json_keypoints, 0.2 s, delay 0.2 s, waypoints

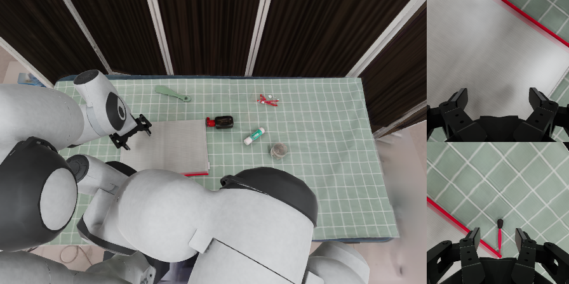R 259 271 67, 0 0 -100, -71 71 0, 50. L 450 255 51, -19 -16 -97, -64 77 0, 85. Camera 147 -24 880, 34 -1 -94, 1 -100 1
{"right": {"points": [258.4, 270.8, 187.0, 283.5, 246.3, 67.0, 234.1, 295.9, 67.0]}, "left": {"points": [472.8, 274.4, 167.8, 416.7, 295.9, 51.4, 483.5, 215.0, 51.6]}}

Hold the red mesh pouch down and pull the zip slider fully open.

{"right": {"points": [258.1, 271.7, 178.7, 275.9, 254.1, 58.7, 240.3, 289.5, 58.7]}, "left": {"points": [471.4, 274.3, 160.7, 415.3, 295.9, 44.4, 482.1, 214.9, 44.5]}}
